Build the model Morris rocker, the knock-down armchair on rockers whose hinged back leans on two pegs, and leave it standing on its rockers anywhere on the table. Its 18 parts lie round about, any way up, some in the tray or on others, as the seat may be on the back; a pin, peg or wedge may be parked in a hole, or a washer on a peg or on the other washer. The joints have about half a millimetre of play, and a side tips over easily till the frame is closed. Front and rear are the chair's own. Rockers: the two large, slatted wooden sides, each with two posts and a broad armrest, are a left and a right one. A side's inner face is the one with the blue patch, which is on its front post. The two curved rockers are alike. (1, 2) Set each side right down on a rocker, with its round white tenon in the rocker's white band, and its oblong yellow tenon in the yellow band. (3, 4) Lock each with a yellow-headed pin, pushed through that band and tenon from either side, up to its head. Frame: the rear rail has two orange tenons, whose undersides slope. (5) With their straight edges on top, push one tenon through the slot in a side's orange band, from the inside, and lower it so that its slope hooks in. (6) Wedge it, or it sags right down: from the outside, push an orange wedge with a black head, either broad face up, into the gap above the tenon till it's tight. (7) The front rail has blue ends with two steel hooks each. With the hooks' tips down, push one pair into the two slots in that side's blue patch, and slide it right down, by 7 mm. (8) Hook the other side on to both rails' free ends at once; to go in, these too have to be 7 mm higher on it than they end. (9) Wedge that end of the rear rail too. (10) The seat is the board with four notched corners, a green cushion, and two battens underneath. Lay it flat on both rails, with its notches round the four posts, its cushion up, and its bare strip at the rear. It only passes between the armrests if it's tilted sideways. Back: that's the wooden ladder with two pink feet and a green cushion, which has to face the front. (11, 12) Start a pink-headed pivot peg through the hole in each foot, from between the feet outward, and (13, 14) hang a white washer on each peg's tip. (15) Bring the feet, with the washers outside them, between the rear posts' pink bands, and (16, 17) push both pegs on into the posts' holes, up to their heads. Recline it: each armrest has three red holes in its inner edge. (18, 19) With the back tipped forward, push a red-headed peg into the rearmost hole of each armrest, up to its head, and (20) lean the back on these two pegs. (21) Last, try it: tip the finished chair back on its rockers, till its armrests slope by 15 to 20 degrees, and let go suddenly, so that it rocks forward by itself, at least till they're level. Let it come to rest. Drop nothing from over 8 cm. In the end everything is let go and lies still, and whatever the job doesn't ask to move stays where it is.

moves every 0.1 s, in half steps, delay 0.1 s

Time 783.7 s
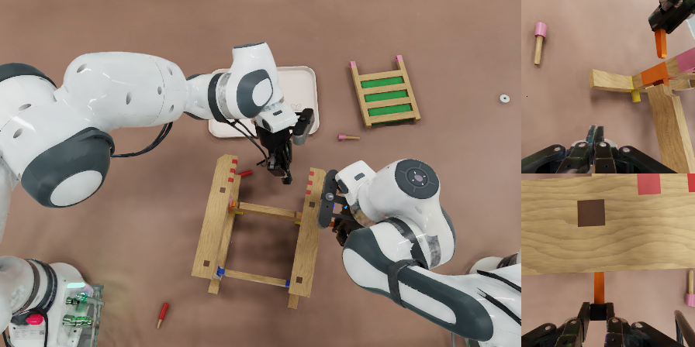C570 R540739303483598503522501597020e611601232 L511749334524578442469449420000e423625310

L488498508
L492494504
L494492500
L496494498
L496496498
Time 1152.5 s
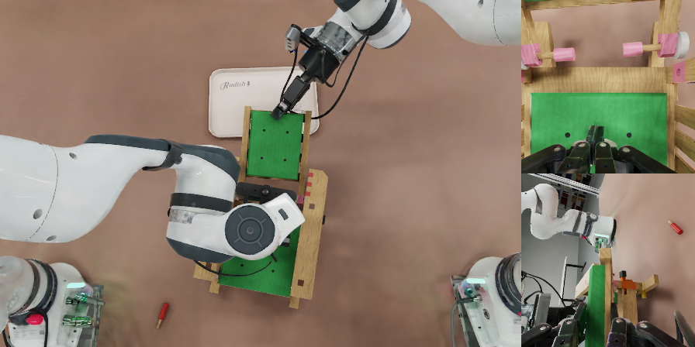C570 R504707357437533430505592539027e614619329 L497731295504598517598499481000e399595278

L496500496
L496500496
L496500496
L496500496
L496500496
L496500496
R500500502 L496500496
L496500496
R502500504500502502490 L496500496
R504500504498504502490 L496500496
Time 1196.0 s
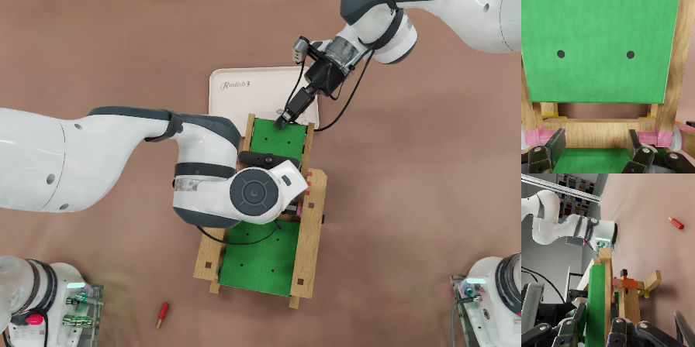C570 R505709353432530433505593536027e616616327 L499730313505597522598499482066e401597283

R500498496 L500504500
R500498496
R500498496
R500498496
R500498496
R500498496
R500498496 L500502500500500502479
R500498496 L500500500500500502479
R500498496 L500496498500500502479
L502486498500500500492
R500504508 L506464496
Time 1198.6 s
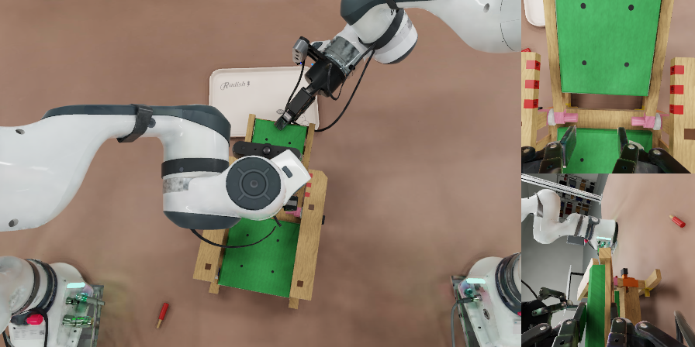C570 R506709352432529433505593535027e616616328 L498712310503598520599499487045e391592275

L476438530488452492500
L474438534488448492500
L472438532488446490500
L470438530488444490500
L468440528488444490500
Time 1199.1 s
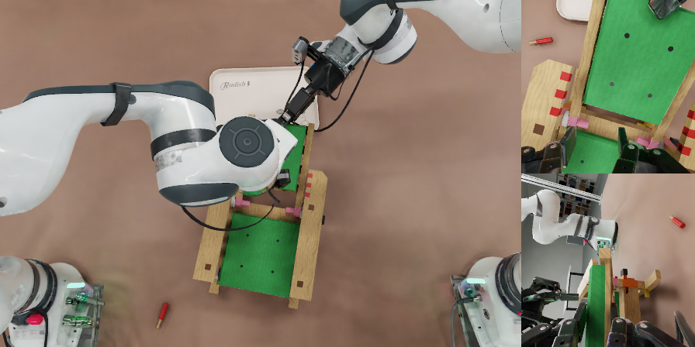C570 R505709352432529433505593536027e616616328 L493708318501599514599497517045e388592275

L468442528488444492500
L468448528488444492500
L468452526488442492500
L468458526490442492500
L466460526490442492500
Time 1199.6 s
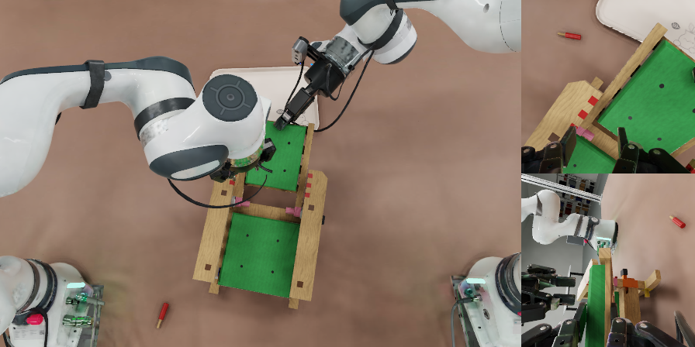C570 R505709352432529433505593536027e616616328 L486705327500600508587496549045e386591276

L464462526490444492500
L462462526492444494500
L458462526492442494500
L458462524492442494500
L456464524494442494500
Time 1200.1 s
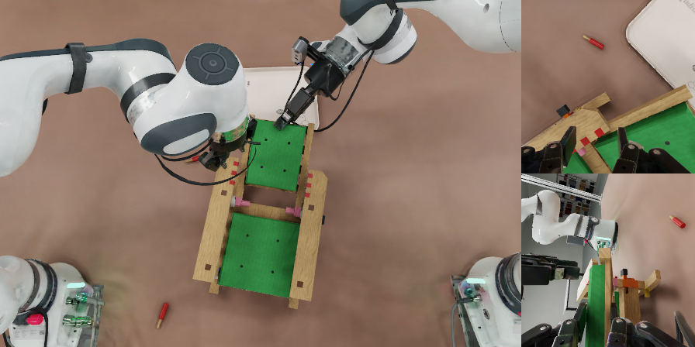C570 R505709352432529433505593536027e616616328 L479705335499600503565498576045e385591277

L454464524494442494500
L452472522496442494500
L450478522496442494500
L446494520496444494500
L446506520496444494500
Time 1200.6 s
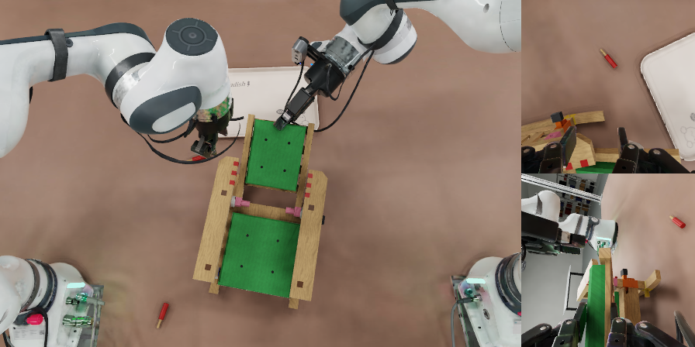C570 R505709352432529433505593536027e616616328 L471706344498600501536500593045e383591278

L448522520498444492500
L454536522500444492500
L468528514502458492500
L476538514502462492500
L480546516502464492500
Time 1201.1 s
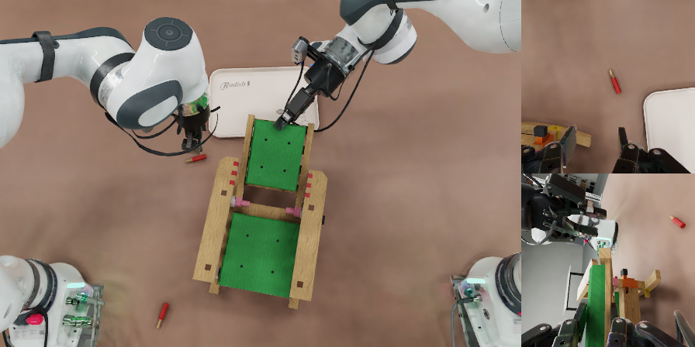C570 R505709352432529433505593536027e616616328 L460715349497600499507501600045e383591280

L482550518502464494500
L480562518502466494500
L482568520502470494500
L482572520504472496500
L486570520504476496500
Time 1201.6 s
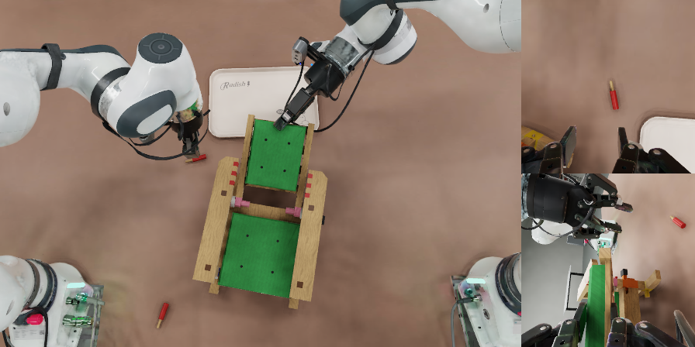C570 R505709352432529433505593536027e616616328 L455729352499600498488502599045e386593287

L490562518506480498500
L496552516506484496500
L498538514506488496500
L500520512506490496500
L500510512506492496500
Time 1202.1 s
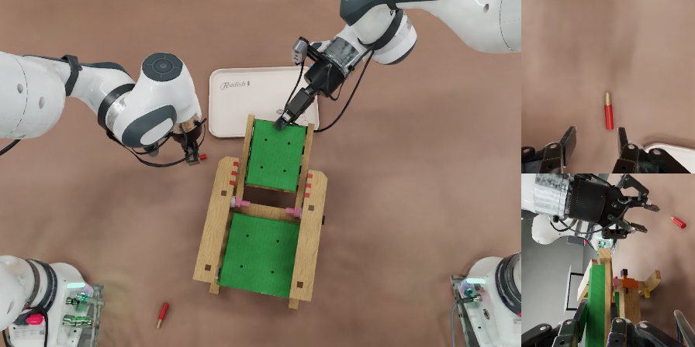C570 R505709352432529433505593536027e616616328 L453743353499600498480502598045e390597295

L502504510506492496500
L502500510506492496500
L502500510506492496500
L502498510506492496500
L504498510506494496500
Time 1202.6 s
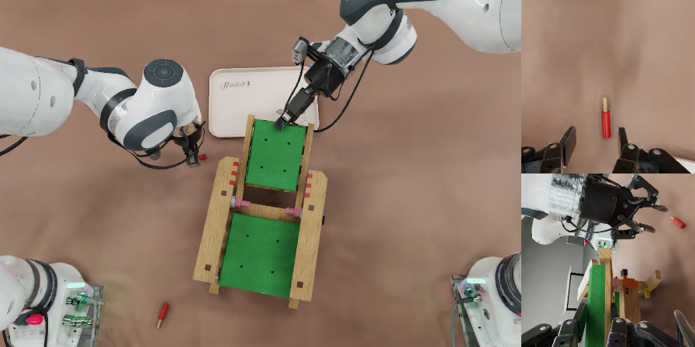C570 R505709352432529433505593535027e616616328 L452748354498600498478501597045e392598298

L504498508506494496500
L504494508504494496500
L506488506504494496500e504494484
L508482508506496496500e502492480
L512478506506496496500
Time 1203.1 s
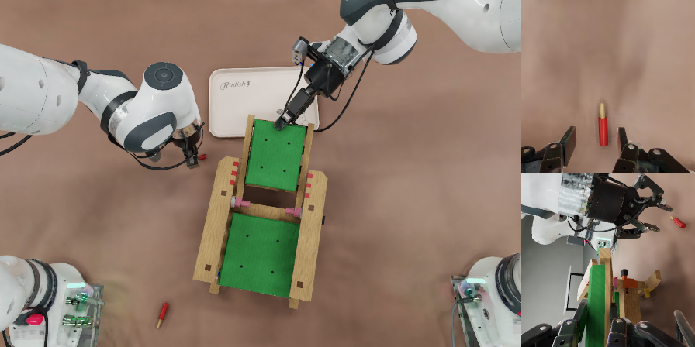C570 R505709352432529433505593536027e616616327 L450750355497600499476501597045e393599300

L518476500504498494500
L518476498502496494500
L514478498502496494500
L508478500
L504482500
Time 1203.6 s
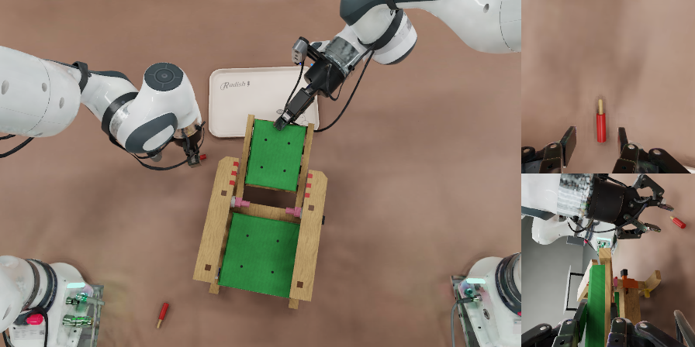C570 R505709352432529433505593536027e616616327 L452749355499600500475500597045e394599299

L500488498
L496496494
L492502492
L492504494
L496502496
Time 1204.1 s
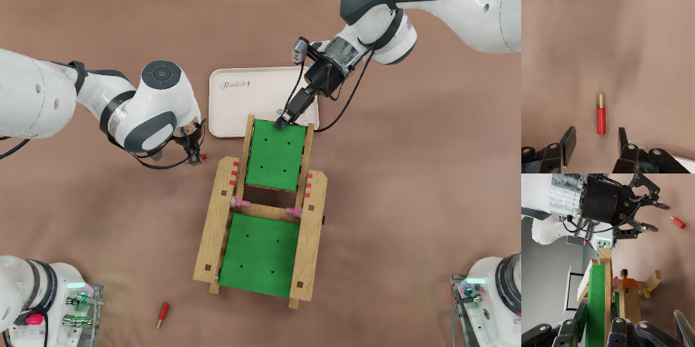C570 R505709352432529433505593536027e616616327 L452747355500600501475499597045e393598297

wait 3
L500506502
L500514502500498500500
L500524504
L500536504
L504544506
L506550508
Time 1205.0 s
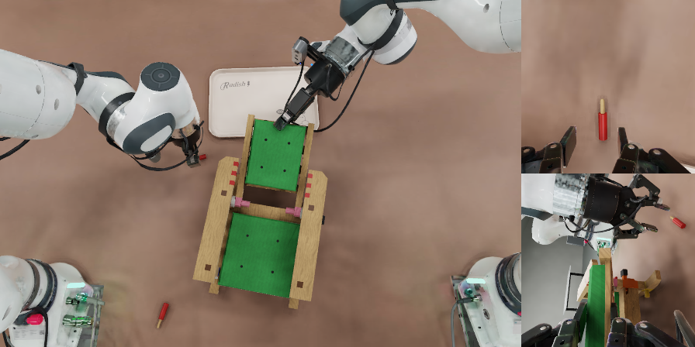C570 R505709352432529433505593536027e616616327 L451749354500600500474500597045e394599298

L508550508
L508546508e540526522
L510542510e540524518
L512538510
L514534510
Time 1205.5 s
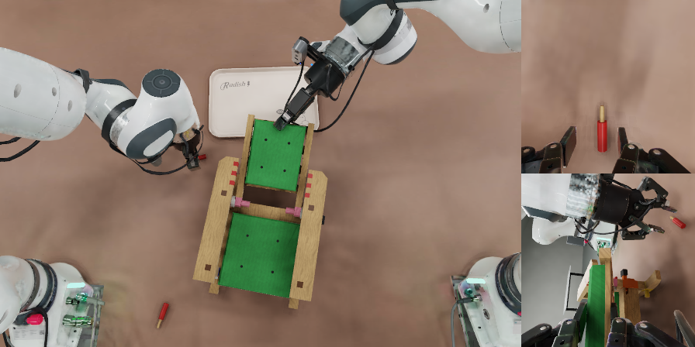C570 R505709352432529433505593536027e616616327 L451754354500600500473500596045e397601300

L512532512
L510530514
L510528514
L510524514
L512522514e526516512
